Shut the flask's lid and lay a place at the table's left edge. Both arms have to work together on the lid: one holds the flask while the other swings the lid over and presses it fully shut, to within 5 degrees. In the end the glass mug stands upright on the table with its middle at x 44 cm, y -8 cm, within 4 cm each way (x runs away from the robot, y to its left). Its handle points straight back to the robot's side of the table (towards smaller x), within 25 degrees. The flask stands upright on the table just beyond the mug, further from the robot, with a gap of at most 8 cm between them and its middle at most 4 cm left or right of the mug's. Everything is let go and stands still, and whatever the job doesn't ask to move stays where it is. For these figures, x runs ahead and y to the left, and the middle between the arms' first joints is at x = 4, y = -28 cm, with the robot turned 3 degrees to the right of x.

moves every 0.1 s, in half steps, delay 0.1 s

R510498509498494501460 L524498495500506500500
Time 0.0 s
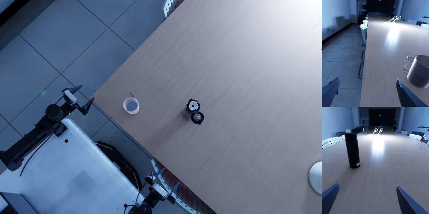C580 R512795221564506577577504436087 L407801322571511570570499429087

R519498521496488501460 L550498490500510500500
R524486529497482497460 L568488487503514497500
R524474534498478494460 L571476490507514491500
R523470532499478492460 L569470491506514489500
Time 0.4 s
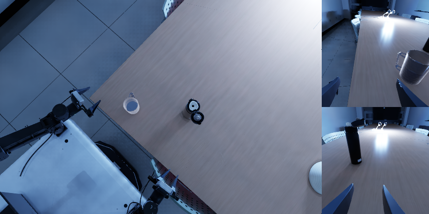C580 R516798224558513580581505441035 L416804319576517563564500423087

R523474532497478493474 L572464492508514488500
R525478531498478494493 L577468488506514489500
R527478532496478495500 L579472487505516490500
R517482523498486494500 L553474493503510492500
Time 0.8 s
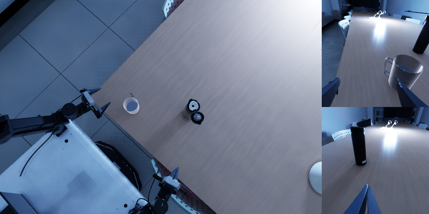C580 R521796230547516587588504452000 L430803317582515555556499417087

R517484523498486494500 L554478490503512492500
R523488526496484495500 L567486485502516495500
R529486530494480496500 L578484481502520495500
R519486521496484495500 L554482486504514494500
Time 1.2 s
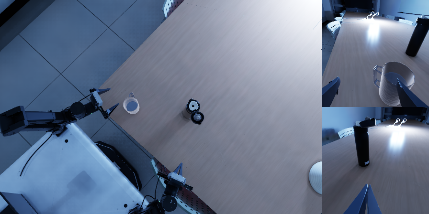C580 R525795235538519590592503460000 L442801315586514549549499413087

R519488521496484495500 L554486486502514495500
R523492526495482498500 L567486485503516497500
R526492529493480498500 L578484481503520497500
R516494520496486500500 L554488484503516497500
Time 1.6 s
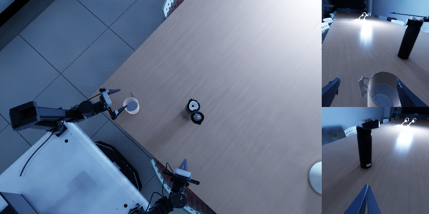C580 R529794240529521593595501470000 L454800313590513541542499409087

R516496520496486500500 L554490484503516497500
R522496524494482500500 L566488481502518495500
R528494528491480499500 L578486479502520495500
R516496520493486498500 L554488484501516497500
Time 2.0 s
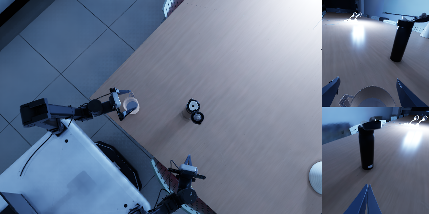C580 R533793245519525595598501480000 L466800310594512532533499406087

R513498518496486500500 L554490484501516497500
R518496525494482500500 L564494482502518499500
R524494529494478500500 L575496478502520499500
R514498520494484500500 L553494482502514499500
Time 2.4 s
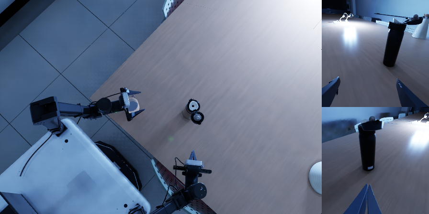C580 R537793249510528595599501489000 L477799308597510524524498403087

R510500520494484500500 L553494482502514499500
R514496527494482500500 L564492482502518499500
R517496532494478500500 L576494480502522499500
R507498523496484501500 L551496483501516502500
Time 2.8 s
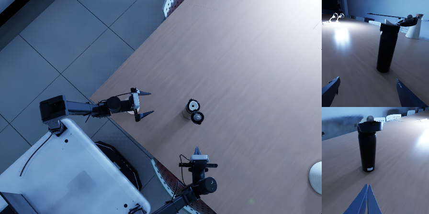C580 R542792254501532595600501499000 L489798306598510515515499401087

R504498522494484502500 L551496483503516501500
R507494529494480502500 L564494482502518499500
R508494533494478502500 L571496479502520499500
R502500523494484502500 L551496483500516500500
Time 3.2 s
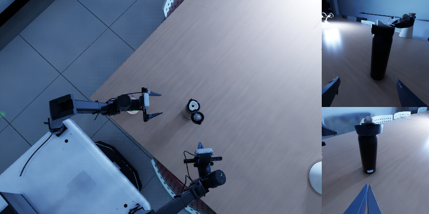C580 R544792260491536593600502509000 L501798304599510506506499400087

R495498521496488501500 L542494486502512499500
R493496522498490501500 L541494489502508499500
R494494524498490501500 L538496488502508499500
R495496519498492501500 L530496489500508500500
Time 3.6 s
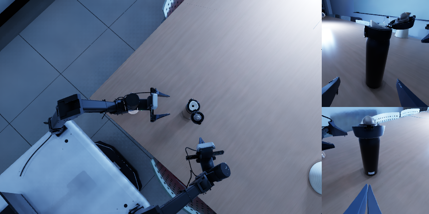C580 R545793264485539591599503515000 L510798302599510501501499400087

R495496515501494502500 L525494493500506500500
R495496510501494502500 L519492495
R497494510 L516494492
R495494508 L516494492501506497500
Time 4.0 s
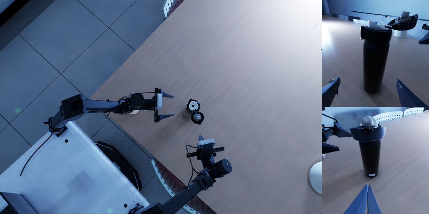C580 R545793267482539590598504518000 L514799301599511499499499400087

R493494509500494500500 L517494494
R495494510 L515492494
R496494506 L511490496
R496496501 L506492493
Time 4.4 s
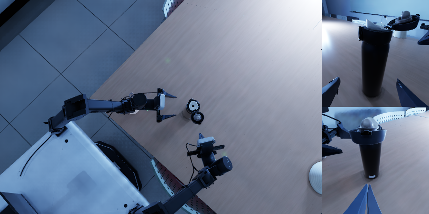C580 R545793269481540590598504520000 L517799301599510497498499400087

R496494500 L502494495
R496494500 L500494496
R497494499 L500492496
R497494499 L500490496
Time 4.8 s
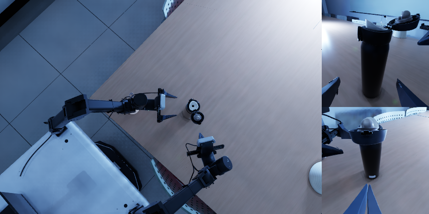C580 R544793269480540590598504520000 L518799301599510497497499400087

R497496499 L500492496
R498496501 L499492498
L499494498
L500494500
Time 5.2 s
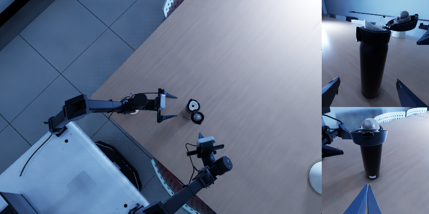C580 R544792269480540590598504520000 L518799300599510496496499400087

L500494500
L500496500
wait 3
L526490494
L551482489
L562494489
L555520494498498507500
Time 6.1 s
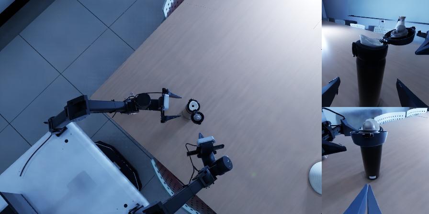C580 R544792269480539590598504521000 L524793299600507495495500400087

L546526502498496507500
L527522505498496507500
L522518502
L523516504
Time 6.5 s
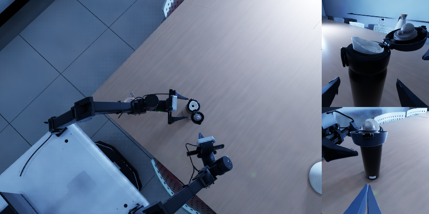C580 R544792269480539590598504521000 L531794298599509495495500400087

L524518501
L520520503
L518518502
L516516502
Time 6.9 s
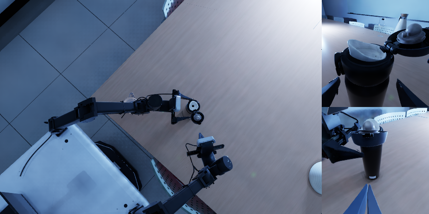C580 R544792269480539590598504521000 L535795298599509495495500400087

L516516502
L516516502
L510518505
L506516504
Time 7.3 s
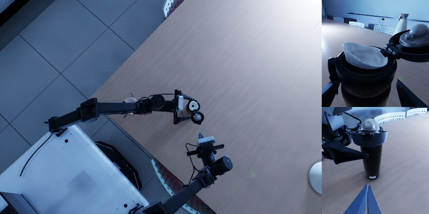C580 R544792269480539590598504521000 L538795297599509495495500400087

L503514503
L501512504
L501514504
L501514504
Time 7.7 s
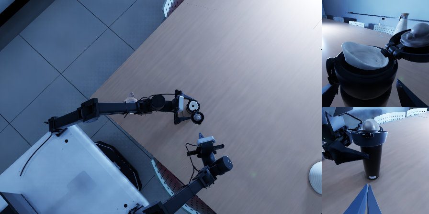C580 R544792269480539590598504521000 L538795298599510495495500400087

L501512504
L501506502
hold
hold
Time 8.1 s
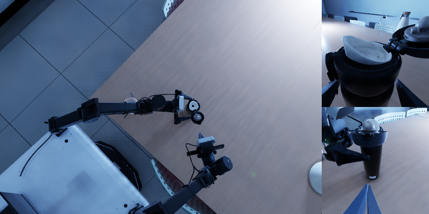C580 R544792269480539590598504521000 L538797298599511496496500400087

hold
R495500521 L500500500500500500463
R491498544 L500500500499500498463
R493498560 L500500500499500498475
R498504561 L500500500499500498485
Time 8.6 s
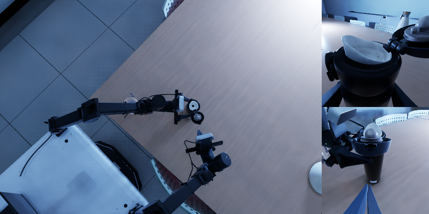C580 R542791274478539590597503522000 L538797298599511496496500400066

R500500556 L500500500500500500485
R499492554 L500500500500500500485
R504474533
R509460512
